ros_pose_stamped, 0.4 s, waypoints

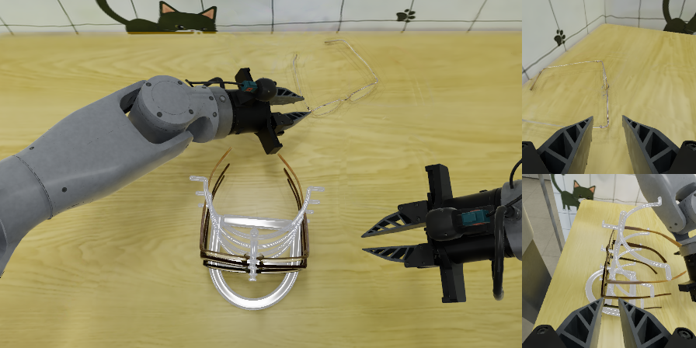R 224 -136 247, 2 77 -63, 100 4 8, 13. L 483 -74 57, 32 -81 -50, -93 -37 0, 25. Camera 99 -10 849, 32 0 -95, 0 -100 0
right_pose: {position: {x: 0.2238, y: -0.1359, z: 0.2465}, orientation: {x: -0.615, y: -0.663, z: -0.321, w: 0.282}}
right_gripper: {position: 0.0126}
left_pose: {position: {x: 0.4825, y: -0.0739, z: 0.0567}, orientation: {x: 0.716, y: -0.487, z: 0.414, w: 0.282}}
left_gripper: {position: 0.0253}

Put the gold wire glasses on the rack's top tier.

right_pose: {position: {x: 0.2232, y: -0.1361, z: 0.2460}, orientation: {x: -0.615, y: -0.663, z: -0.321, w: 0.281}}
right_gripper: {position: 0.0117}
left_pose: {position: {x: 0.5000, y: -0.1170, z: 0.0302}, orientation: {x: 0.716, y: -0.486, z: 0.415, w: 0.282}}
left_gripper: {position: 0.0261}
